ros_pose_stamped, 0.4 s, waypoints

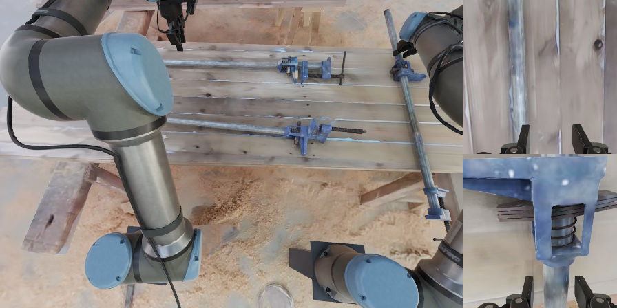R 826 -607 38, 29 19 -94, -2 98 19, 43. L 732 267 150, -10 -2 -100, -100 2 10, 44. Camera 67 -1 758, 36 7 -93, 8 -100 -4
right_pose: {position: {x: 0.8264, y: -0.6068, z: 0.0384}, orientation: {x: 0.004, y: 0.984, z: 0.097, w: 0.147}}
right_gripper: {position: 0.0430}
left_pose: {position: {x: 0.7321, y: 0.2668, z: 0.1496}, orientation: {x: 0.699, y: -0.714, z: -0.025, w: 0.043}}
left_gripper: {position: 0.0436}

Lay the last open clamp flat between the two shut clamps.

right_pose: {position: {x: 0.8308, y: -0.6032, z: 0.0246}, orientation: {x: 0.005, y: 0.984, z: 0.097, w: 0.147}}
right_gripper: {position: 0.0434}
left_pose: {position: {x: 0.7321, y: 0.2668, z: 0.1497}, orientation: {x: 0.699, y: -0.714, z: -0.024, w: 0.043}}
left_gripper: {position: 0.0429}
